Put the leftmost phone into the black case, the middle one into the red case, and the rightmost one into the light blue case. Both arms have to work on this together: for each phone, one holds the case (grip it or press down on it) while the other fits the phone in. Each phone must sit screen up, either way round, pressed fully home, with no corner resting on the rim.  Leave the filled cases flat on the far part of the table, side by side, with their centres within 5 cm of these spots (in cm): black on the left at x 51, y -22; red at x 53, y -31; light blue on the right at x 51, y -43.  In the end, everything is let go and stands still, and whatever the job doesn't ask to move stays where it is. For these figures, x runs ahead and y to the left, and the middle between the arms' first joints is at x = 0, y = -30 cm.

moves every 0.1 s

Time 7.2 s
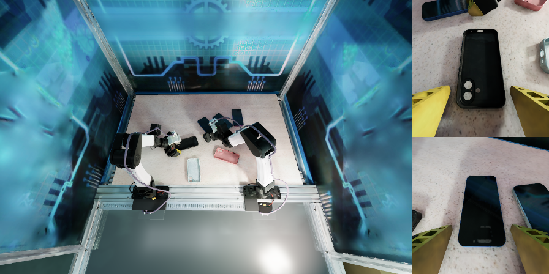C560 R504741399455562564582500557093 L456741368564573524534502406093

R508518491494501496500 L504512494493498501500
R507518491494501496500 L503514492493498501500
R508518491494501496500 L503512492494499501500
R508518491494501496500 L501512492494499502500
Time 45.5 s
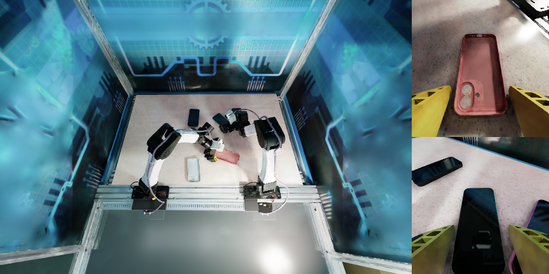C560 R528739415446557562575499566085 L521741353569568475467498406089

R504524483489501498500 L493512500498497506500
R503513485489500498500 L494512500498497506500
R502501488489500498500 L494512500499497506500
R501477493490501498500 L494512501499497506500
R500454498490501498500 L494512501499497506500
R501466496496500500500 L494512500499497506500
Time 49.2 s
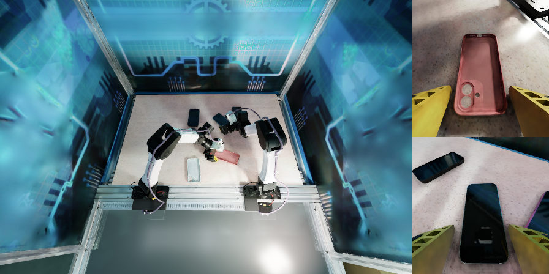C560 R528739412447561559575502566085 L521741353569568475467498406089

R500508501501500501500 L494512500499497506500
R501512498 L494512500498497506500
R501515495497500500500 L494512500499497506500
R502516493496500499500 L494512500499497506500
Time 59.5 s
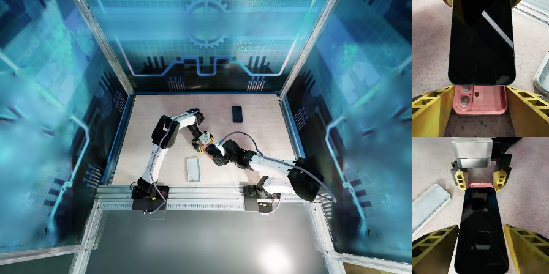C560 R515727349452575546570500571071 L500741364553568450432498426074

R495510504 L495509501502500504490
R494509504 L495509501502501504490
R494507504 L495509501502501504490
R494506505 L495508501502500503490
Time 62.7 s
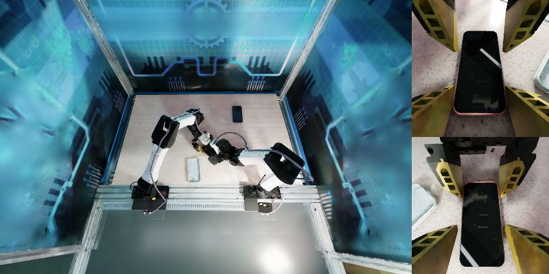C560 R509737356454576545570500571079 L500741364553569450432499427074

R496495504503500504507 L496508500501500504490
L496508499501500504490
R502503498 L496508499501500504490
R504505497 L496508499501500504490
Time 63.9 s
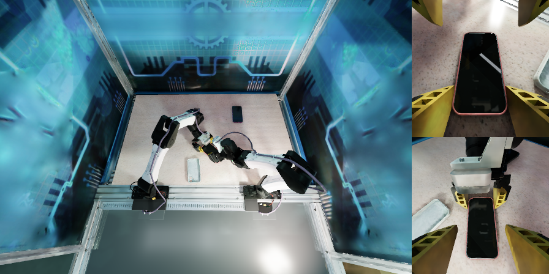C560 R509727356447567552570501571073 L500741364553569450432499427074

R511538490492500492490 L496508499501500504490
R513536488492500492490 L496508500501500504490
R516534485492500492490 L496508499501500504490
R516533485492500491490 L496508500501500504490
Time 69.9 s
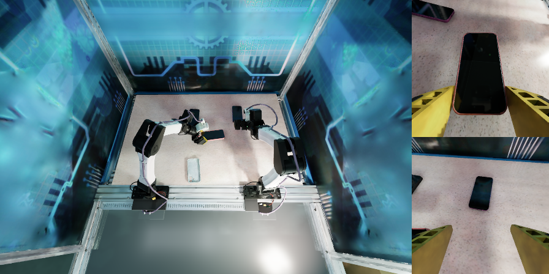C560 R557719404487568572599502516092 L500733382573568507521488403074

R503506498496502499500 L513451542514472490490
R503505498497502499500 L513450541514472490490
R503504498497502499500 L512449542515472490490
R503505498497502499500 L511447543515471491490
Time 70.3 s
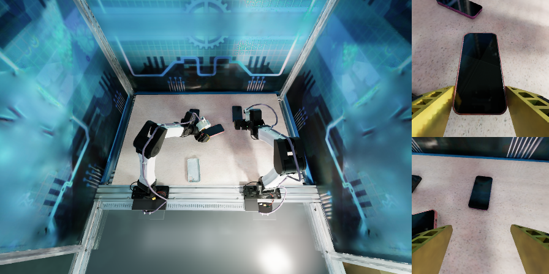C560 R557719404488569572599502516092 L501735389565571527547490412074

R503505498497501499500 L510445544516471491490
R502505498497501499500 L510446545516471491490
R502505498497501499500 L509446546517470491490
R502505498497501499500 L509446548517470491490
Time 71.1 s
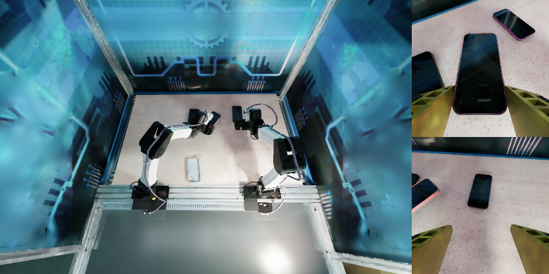C560 R557720404488570570599501515092 L503731405537570562586499449074

R501501499 L504462543513468494490
L502464540512468494490
L501465538512467495490
L499467535511467495490
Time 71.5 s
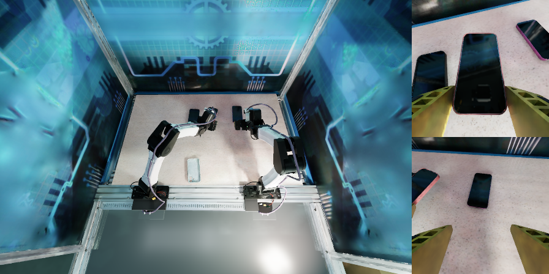C560 R558720403489571570599501515092 L504732413517568571597502475074

L498470532511467496490
L497482529507474496490
L496493528503482496490
L495497522502489496490
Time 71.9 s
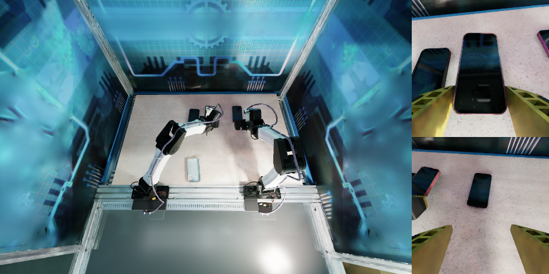C560 R558720403489571570599501514092 L505737418502569572600503495074

L496495517502493497490
L495491514502495497490
L496490514502496497490
L494496511500497498490
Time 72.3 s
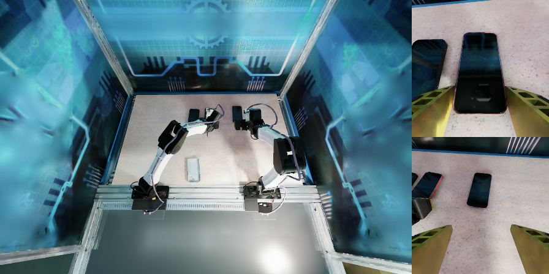C560 R558720403489571570599501514092 L505740418500572570600503498074

L493501509499497499490
L492502508498498500490
L491505506497498501490
L490508505496498502490
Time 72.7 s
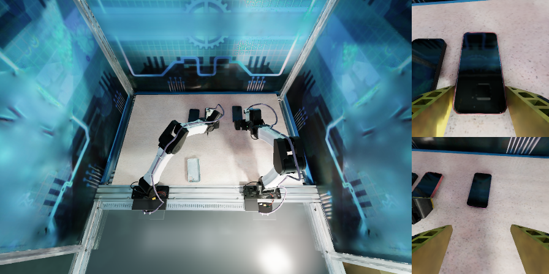C560 R558720403489571570599501514092 L506740418500572570600502499074

L490510504496499502490
L489513502495499503490
L488515501494499503490
L488517500493499503490
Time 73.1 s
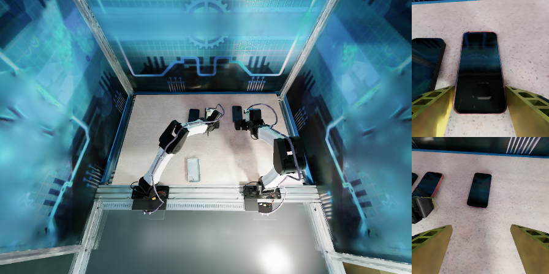C560 R558720403489571570599501514092 L506741419500572570600501499074

L487517500494500503490
L487515500494500503490
L487515500494500504490
L486516499494500504490
L487516499494500504490
L487515499494500504490
L487515499494500504490
L487515499494500504490
L487515500494500503490
L487515500494500503490
L487515500494500504490
L487515499494500504490
L487515499494500504514
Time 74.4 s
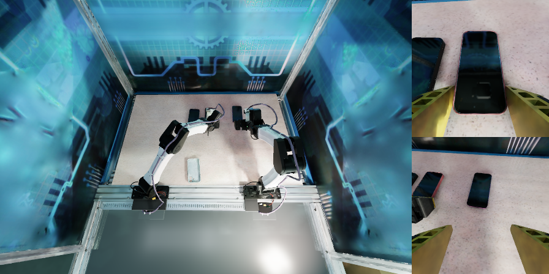C560 R558720403489571570599501514092 L506741419500572569600501500074

L487515500494500503512
L487515500494500503511
L489515498494501504500
L489515498494501504500
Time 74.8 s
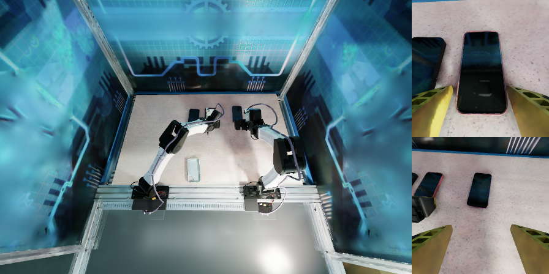C560 R558720403489571570599501514092 L505741419499572569600501500085

L489515498494501504500
L491506496497500503500
L492498495500500501500
R495500514503504500500 L494490490503500500500
R489500528506509500500 L495481486505500500500
R489499530507509500500 L495477487504499500500
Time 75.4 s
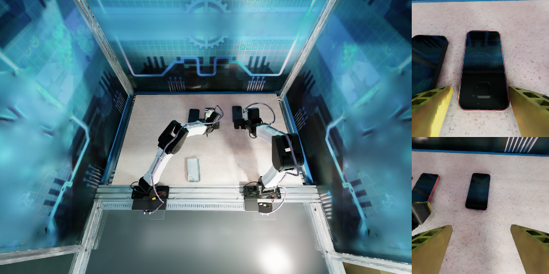C560 R556722407493571570599500510092 L504741417500570571600499501085

R488498532510510501500 L495467482503499500500
R492496534512511501500 L495456478503499500500
R492498539514513501500 L494445473503499500500
R493496531512510501500 L496445483504499499500
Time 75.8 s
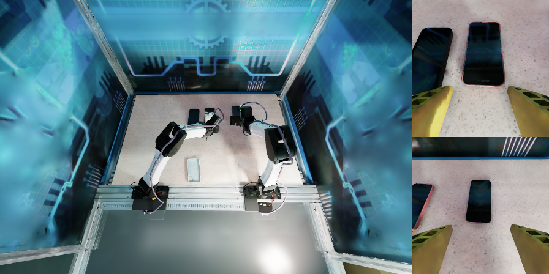C560 R553726416500568573600499501092 L504738409499573569600502500085

R496499523510507501500 L493448480506497498500
R499501518508504501500 L490457473506496497500
R499506517507503501500 L485465463505496498500
R498506514506501501500 L490465472506497497500
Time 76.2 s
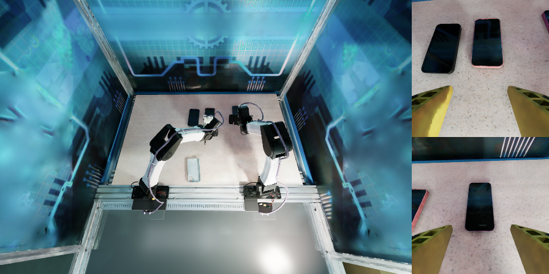C560 R553730420502566575600499497092 L501734398497573568600504500085

R498500511506501501500 L493463473507496496500
R498493509506501501500 L492462473508495495500
R498490508506501501500 L488464466508495496500
R499491507505501501500 L490466473507496496500
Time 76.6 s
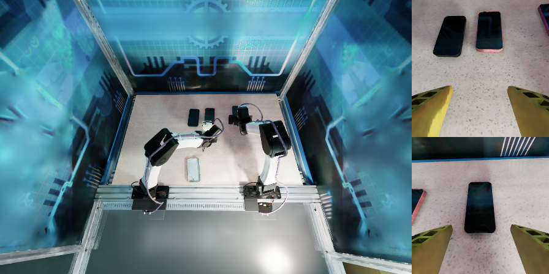C560 R553731420503565576600499497092 L500732386497573569600504501085

R499492506505500501500 L490466473507495496500
R498492506505500501500 L489468472507495496500
R498492506505500501500 L485470465506495497500
R499493506505500501500 L487471472506495497500
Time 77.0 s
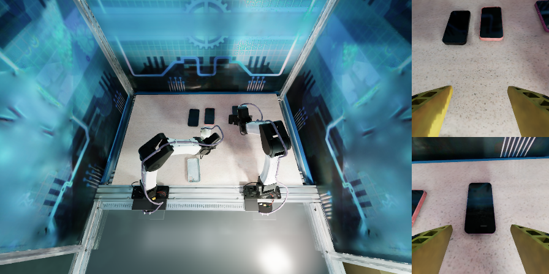C560 R553730421503565576600500497092 L498730375496572569600504502085

R499493506505500501500 L488471472506495496500
R499493505504500501500 L486472470506494496500
R498494505504500501500 L483474464506494497500
R498494504504500501500 L486474472506495497500
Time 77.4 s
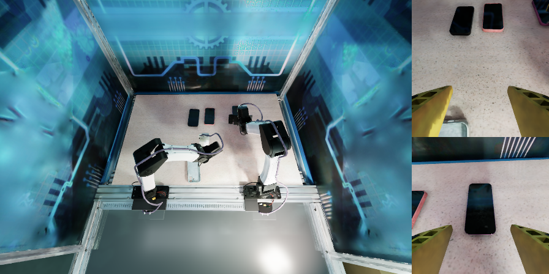C560 R552730421502564576600500497092 L496728363496571570600503503085

R498494505504500501500 L485475471505495497505
R499494505504500501500 L482476469505494497505
R499494505504500501500 L480476464505494498500
R499494505504500501500 L482478471505495498500
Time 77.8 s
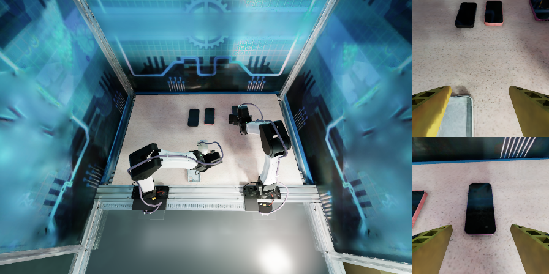C560 R552730421502564576600500497092 L495726351496571570600501504089

R498494505504500500500 L481479471505494498500
R498494504504500501500 L479479469505494499500
R499495504503500500500 L478479464505494499500
R499496503 L480479471505495499500
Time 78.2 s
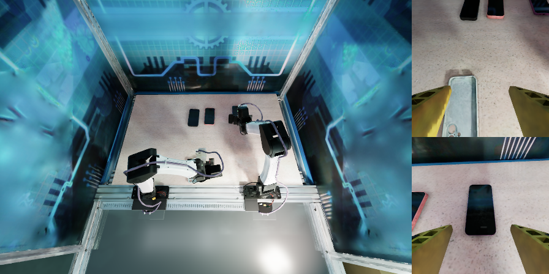C560 R552730421502564577600500497092 L493725339496571570600501506089

R499496503 L478479473505494499500
R499496503 L477479471505494499500
R499496503 L477478467505494499500
R499496503 L481478473504495499500
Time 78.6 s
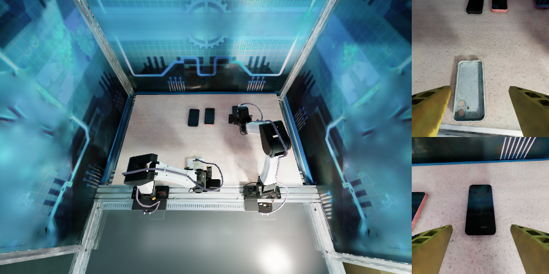C560 R552730421502564577600500497092 L490725326494570571600501507089

R499496503 L482483479504494498500
R499496503 L484487484504494498500
R499497502 L486492484503495499500
R500498502 L487495485502497500500
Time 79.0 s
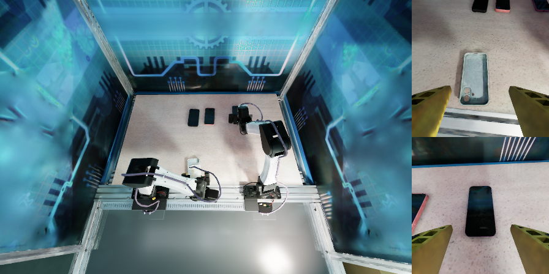C560 R552729422502563578600500497092 L487724320494569572599498511089

L487496488502497502500
L488495493501497502500
L488497498501497503500
L489498502501498503500
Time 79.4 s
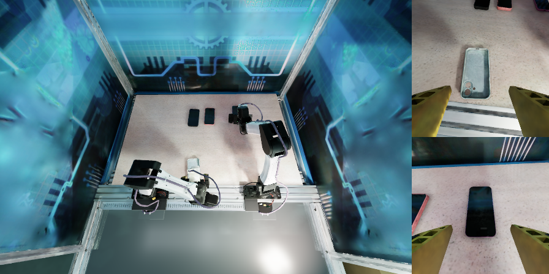C560 R552729422502562578600500497092 L486726317493569572599496513089

L490500503501499504500
L490502504501499504500
L490504504501499504500
L492502504
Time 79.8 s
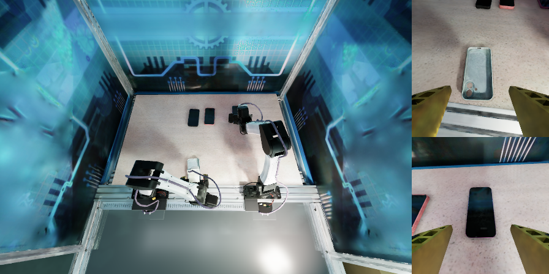C560 R552729422502562578600500497092 L485728317491568573599498513089

L493499503
L494497502
L494496502
L494496503
L494496503
L494496503
L494496502
L493496502
L493496502
L493496503
L493495503
L493495503
L493495502
L493495502
L493495503
L493495503
L493495503
L494495502
L493495502
L493495502
L493495503
L493496503
L493495503
L494495502
L493496503
R499508502 L492499503500501502500
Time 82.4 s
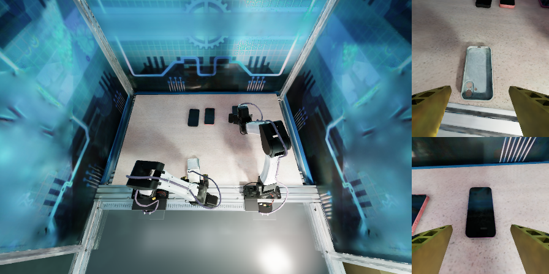C560 R552729422502562578600500497092 L485729317492568573599498513089

R499515504500501500500 L492502504
R499524506 L491509505
R499528506 L493514505500502501500
R499526503500500501500 L493519507
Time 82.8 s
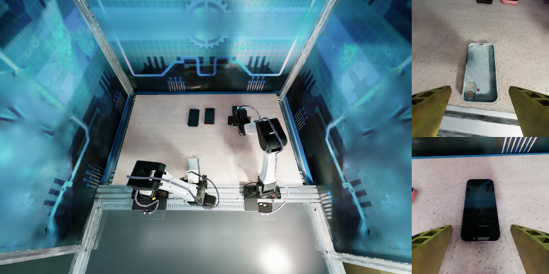C560 R552738423503564577600499496092 L484733317492568572599498513089

R499521501499500501500 L496519507
R500513499 L499513507
R500511496498500501500 L500510506
R501514493496500500500 L499508506
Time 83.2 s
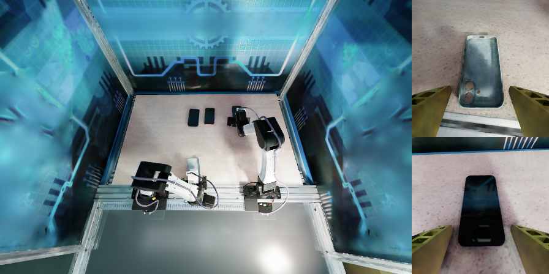C560 R552741424503563578600500496092 L483739318493569572599497512089

R502516491495500500500 L497508506
R502518489494500500500 L496507506
R502519488493500499500 L496504505
R502519488493500499500 L496506504499500502500
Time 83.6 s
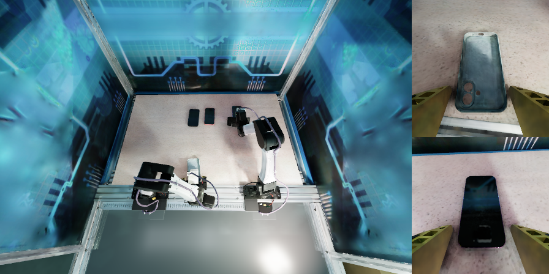C560 R552741425503563578600500496092 L483741318493568573599499511089

R502519488493500499500 L496508503
R502519488493500499500 L496511501497499501500
R502519488493500499500 L496511501496498500500
R502519488493500499500 L495511500496498500500
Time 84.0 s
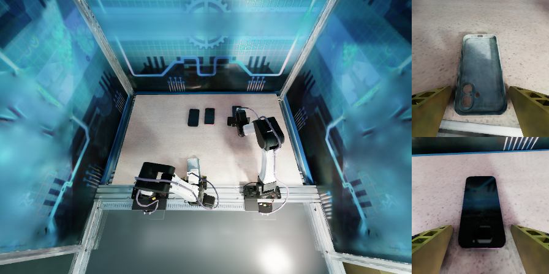C560 R552741425503562578600500496092 L484741319493567574599499510089

R502518488493500499500 L495511499495498500500
R502518488493500499500 L495511499495498501500
R502519487493500499500 L495511499495498501500
R502518487493500499500 L495511499495498500500
R502518487493500499500 L495511499494497500500
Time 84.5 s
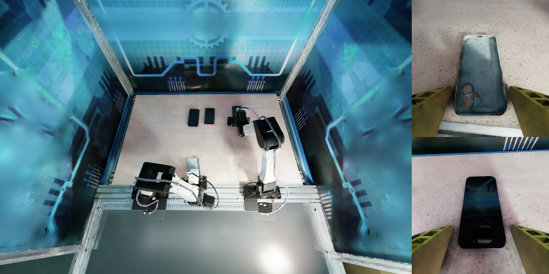C560 R552741425503562578600500496092 L484741319494566575600499510089

R502519487493500499500 L495511498494497500500
R502519487493500499500 L495511498494497500500
R502518487493500499500 L495511498494497501500
R502518487493500499500 L495511498494497500500
R502519487493500499500 L495511498494497500500
R502519487493500499500 L495511498494497500500
R502518487493500499500 L495511498494497500500
R503518487492500499500 L495511498494497500500
R502518487492500499500 L495511498494497501500
R502519487492500499500 L495511498494497500500
R502519487492500499500 L495511498494497500500
R503518487493500499500 L495511498494497500500
R502518487492500499500 L495511498494497500500
R502519487492500499500 L495511498494497500500
R502519487492500499500 L495511498494497500500
R502518487493500499500 L495511498494497500500
R502518487492500499500 L495511498494497500500
R503519487492500499500 L495511498494497500500
R503519487492500499500 L495511498494497501500
R502518487493500499460 L495511498494497500460
R502518487492500499460 L495511498494497500460
R503518487492500499460 L495511498494497500460
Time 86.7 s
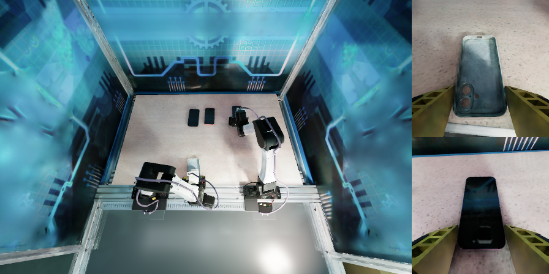C560 R552741425503562579600500496071 L484741319494566575600499509074

R502518486492500499460 L495511498494497500460
R502518487492500499460 L495511498494497500460
R502519486492500499460 L495511498494497500490
R501497494498500500490 L495488501496498500490
R500476502504500500490 L496465503497498500490
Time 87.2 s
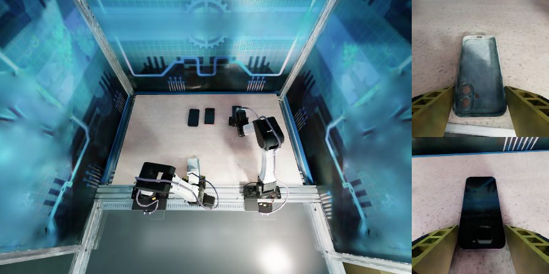C560 R552741425503562579600500496071 L484741319494566575600499510074

R500464501506500500490 L495451506497501500490
R500453501508500500490 L494439510498505500490
R500439500510500500490 L493451511501514502490
R499426500514500500490 L492467510502521504490
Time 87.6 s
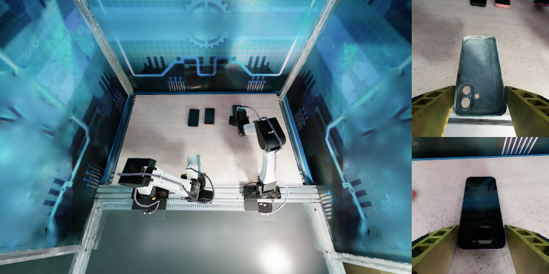C560 R552735425503561579600499496071 L484728320501570572600493505074

R499436501513500501490 L490482508504518506490
R496446489510497500490 L495487509505520504490
R494458477505494499490 L502487509505523500490
R491464464503490498490 L503485510505527498490
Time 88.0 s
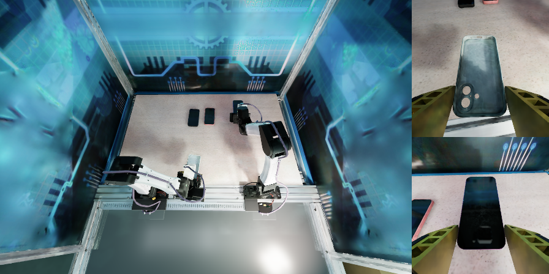C560 R551725422502556583600498499071 L480728321512570570599499484074

R487461461503487499490 L507483510505529496490
R483464459503484500490 L511484508505530495490
R480469457501483501490 L512486506504531496490
R483477467501486501490 L513487503504524496490
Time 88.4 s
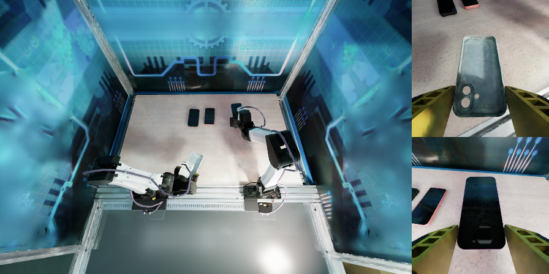C560 R549719409495558582599495510071 L479727323530568566591499459074

R482481465500485501490 L514486502504524495490
R482483462500485501490 L514488502503526495490
R485484466500487501490 L511488503502521495490
R483481464501486502490 L513486502503523494490
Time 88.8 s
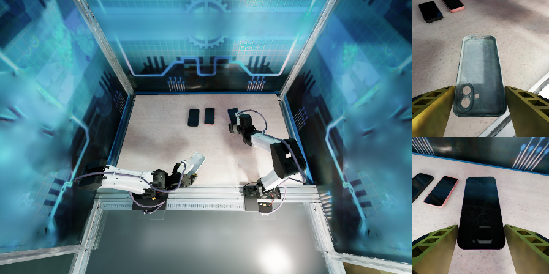C560 R545718399488561578598494520071 L478728324542569559582499443074

R482481462501485502490 L515486500503527493490
R485484467501487502490 L513487500503522493490
R484484463500486502490 L514485499503525492490
R483485461499485502490 L517484498503529491490
